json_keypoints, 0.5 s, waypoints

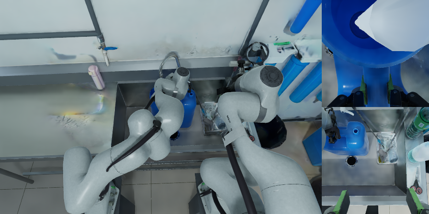R 345 -353 397, 47 1 -88, 2 -100 0, 88. L 602 -120 9, 19 11 -97, 98 -3 19, 31. Camera -184 -32 1149, 53 0 -85, -3 -100 -2
{"right": {"points": [288.7, -354.5, 502.6, 344.1, -299.2, 396.9, 346.2, -406.7, 396.5]}, "left": {"points": [579.2, -134.0, 126.3, 627.3, -121.3, 14.2, 577.1, -119.6, 4.5]}}

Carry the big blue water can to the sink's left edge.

{"left": {"points": [533.1, -125.1, 155.4, 565.4, -113.6, 40.0, 545.8, -112.6, 36.3]}}
